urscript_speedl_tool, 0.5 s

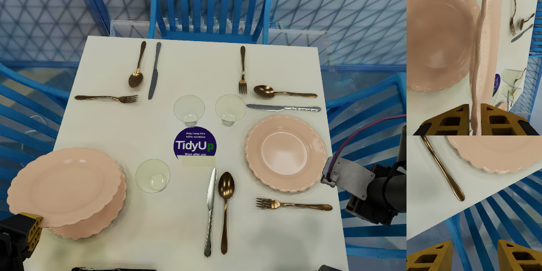R 316 537 92, 6 98 16, 48 -17 86, 34. L -322 522 36, 22 70 68, 18 -72 68, 5. Camera 698, 0 92 38, 100 0 0

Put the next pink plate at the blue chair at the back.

speedl(in_tool([0.000, 0.000, 0.000, 0.00, 0.00, 0.00]), a=5) # right
rq_move(163) # right
speedl(in_tool([-0.084, 0.217, 0.172, -0.11, -0.13, 0.32]), a=5) # left
rq_move(255) # left
